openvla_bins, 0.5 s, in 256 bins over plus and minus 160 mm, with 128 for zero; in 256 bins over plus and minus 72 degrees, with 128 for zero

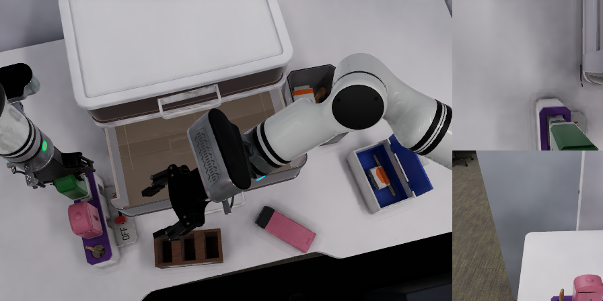R -94 85 686, -72 44 53, -31 -89 32, 58. L -266 44 809, 2 31 95, 96 -28 7, 33. Camera 978, 0 -28 -96

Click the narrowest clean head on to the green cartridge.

138 129 130 129 129 129 237 128 132 141 128 128 128 0
